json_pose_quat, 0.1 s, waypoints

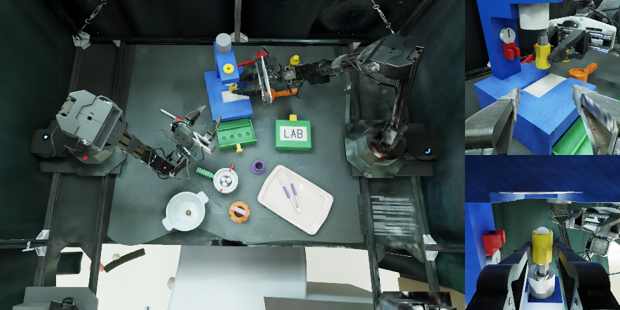R 173 8 120, -18 98 -10, -98 -18 1, 24. L 80 79 118, 82 -57 5, -57 -82 1, 50. Camera -300 20 983, 27 -1 -96, 1 -100 1
{"right": {"position": [0.173, 0.008, 0.120], "rotation": [0.428, -0.568, 0.475, 0.518], "gripper": 0.024}, "left": {"position": [0.080, 0.079, 0.118], "rotation": [0.221, 0.659, -0.204, 0.689], "gripper": 0.050}}

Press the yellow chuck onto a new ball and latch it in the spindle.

{"right": {"position": [0.172, 0.021, 0.116], "rotation": [0.424, -0.568, 0.481, 0.515], "gripper": 0.014}, "left": {"position": [0.081, 0.080, 0.118], "rotation": [0.217, 0.660, -0.207, 0.688]}}
